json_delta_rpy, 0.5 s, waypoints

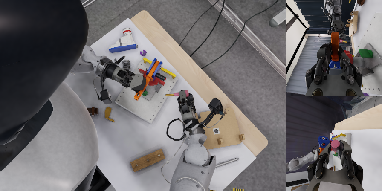R 434 -78 122, 52 82 -23, 21 -38 -90, 25. L 332 36 143, 34 -94 9, 3 -9 -100, 19. Camera 142 -192 1115, 17 20 -96, 76 -65 0

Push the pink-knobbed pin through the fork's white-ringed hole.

{"right": {"position": {"x": 25.9, "y": 41.3, "z": 21.3}, "rotation": {"roll": 22.4, "pitch": 11.2, "yaw": -23.8}, "grip": 0.00}, "left": {"position": {"x": 0.0, "y": 0.0, "z": 0.1}, "grip": 0.10}}
